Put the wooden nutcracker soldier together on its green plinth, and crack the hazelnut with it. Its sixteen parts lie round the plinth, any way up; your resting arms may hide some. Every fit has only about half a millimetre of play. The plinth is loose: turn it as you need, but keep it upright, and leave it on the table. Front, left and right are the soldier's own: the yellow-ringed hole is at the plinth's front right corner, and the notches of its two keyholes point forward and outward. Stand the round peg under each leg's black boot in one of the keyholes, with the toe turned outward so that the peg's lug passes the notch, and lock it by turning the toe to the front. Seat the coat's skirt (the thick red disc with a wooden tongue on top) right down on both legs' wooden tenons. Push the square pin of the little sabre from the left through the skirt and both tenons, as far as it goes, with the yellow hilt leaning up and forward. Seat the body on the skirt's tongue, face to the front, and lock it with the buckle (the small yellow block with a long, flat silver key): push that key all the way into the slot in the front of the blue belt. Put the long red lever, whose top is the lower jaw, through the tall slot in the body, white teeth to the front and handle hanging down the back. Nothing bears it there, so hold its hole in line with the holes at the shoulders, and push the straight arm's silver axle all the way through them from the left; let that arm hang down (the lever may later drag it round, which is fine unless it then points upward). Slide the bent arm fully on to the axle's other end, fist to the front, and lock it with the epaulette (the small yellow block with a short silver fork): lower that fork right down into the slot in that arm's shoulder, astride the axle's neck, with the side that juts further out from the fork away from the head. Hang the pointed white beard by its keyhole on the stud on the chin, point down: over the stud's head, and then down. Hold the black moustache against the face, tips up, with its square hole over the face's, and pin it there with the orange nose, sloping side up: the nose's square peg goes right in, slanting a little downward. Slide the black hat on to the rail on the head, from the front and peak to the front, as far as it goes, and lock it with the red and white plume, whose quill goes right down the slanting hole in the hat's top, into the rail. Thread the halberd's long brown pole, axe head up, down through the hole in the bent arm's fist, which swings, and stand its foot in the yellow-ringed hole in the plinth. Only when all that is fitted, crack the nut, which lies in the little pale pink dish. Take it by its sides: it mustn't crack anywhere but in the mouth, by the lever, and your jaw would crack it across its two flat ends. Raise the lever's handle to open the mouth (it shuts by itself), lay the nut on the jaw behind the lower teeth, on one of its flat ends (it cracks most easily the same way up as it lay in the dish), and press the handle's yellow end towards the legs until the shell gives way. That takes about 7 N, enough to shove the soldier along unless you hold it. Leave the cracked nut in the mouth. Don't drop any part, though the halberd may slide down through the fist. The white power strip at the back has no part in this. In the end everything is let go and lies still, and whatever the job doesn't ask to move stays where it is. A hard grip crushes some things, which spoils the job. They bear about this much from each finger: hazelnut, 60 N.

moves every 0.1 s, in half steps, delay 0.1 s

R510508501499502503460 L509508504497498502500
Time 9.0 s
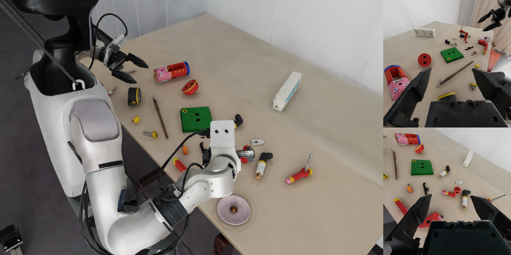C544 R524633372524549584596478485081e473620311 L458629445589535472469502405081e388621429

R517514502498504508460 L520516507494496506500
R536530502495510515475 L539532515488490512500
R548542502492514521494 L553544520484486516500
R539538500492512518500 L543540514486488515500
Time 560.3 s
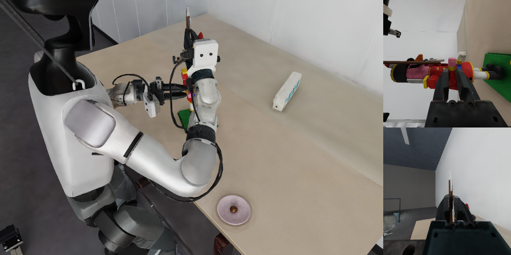C544 R497578417474449582595499530007e499612336 L495627421600498503502600499014e406639412

R502502499
R502504499
R502508499
R504510500
R504512500
R503514501
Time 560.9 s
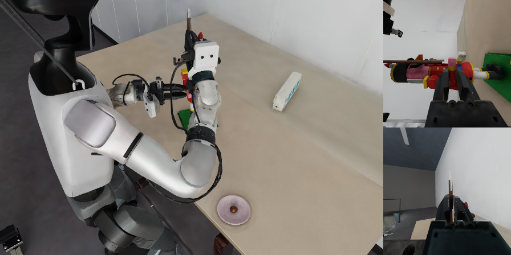C544 R497579417474449582595500530007e499613336 L495627421600498503502600499014e406639412

R502512499
R502510499
R500506500
hold
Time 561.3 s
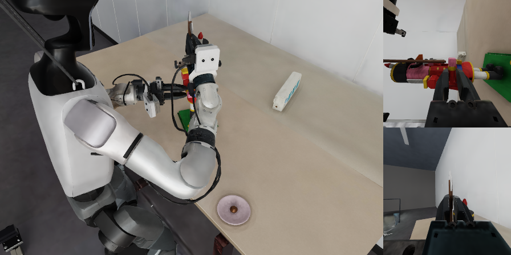C544 R498580417474449582595500530007e498613336 L495627421600498503502600499014e406639412

hold
hold
hold
R497504499
R497506499501498497493
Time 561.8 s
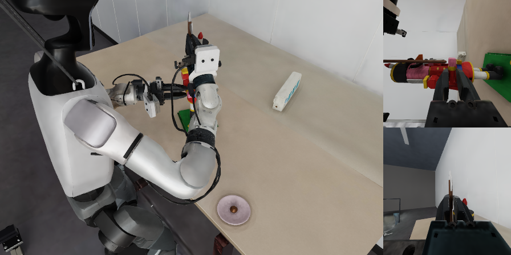C544 R498581417474449582595499530007e498614336 L495627421600498503502600499014e406639412

R497506499
R499506498
R499506498
R500508500
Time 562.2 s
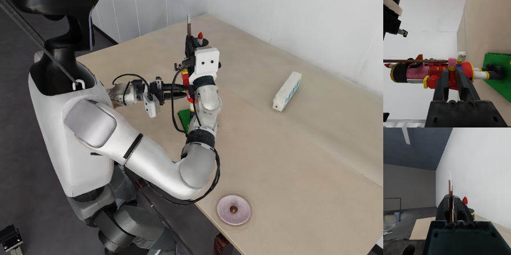C544 R497582416473449582595498531007e498614336 L495627421600498503502600499014e406639412

R500512500
R500514500
R500516500
R501518502
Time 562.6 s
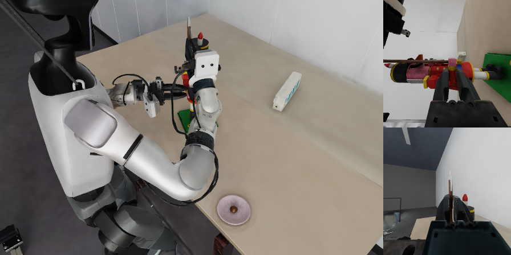C544 R497584416473449581595498531007e498615336 L495627421600498503502600499014e406639412

R501518502
R500516500
R500514500
R500512500
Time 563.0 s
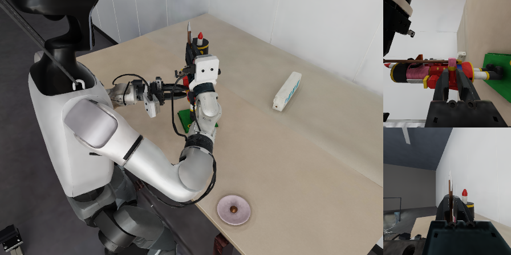C544 R497587416473449582595498531007e497617336 L495627421600498503502600499014e406639412

R500510500
R500504500
hold
hold
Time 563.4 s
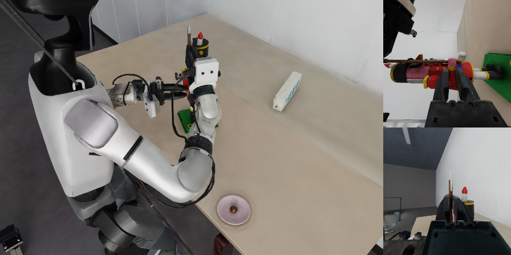C544 R498588416473449581595498531007e496617336 L495627421600498503502600499014e406639412

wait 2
R501506502
R502510503499500503494
R504514502
R503516501
R501514502
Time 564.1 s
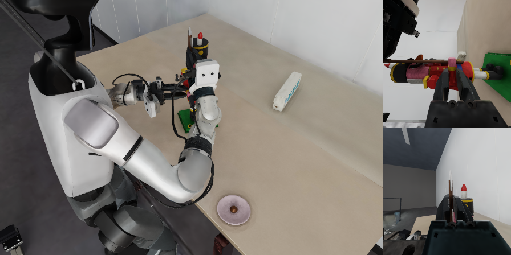C544 R498589417473449582595499531007e496618337 L495627421600498504502600499014e406639412

R500514500
R500516500
R500516500
R500516500
